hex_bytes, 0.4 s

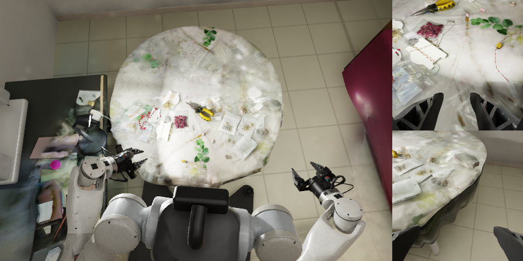R 433 1023 206, -25 59 77, 95 -1 31, 82. L -222 1065 266, 60 69 40, 49 8 -87, 32. Camera 1140, 0 94 34, 100 -1 0

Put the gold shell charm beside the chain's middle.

80080080080080080000087787E8B874F7D98D29D9
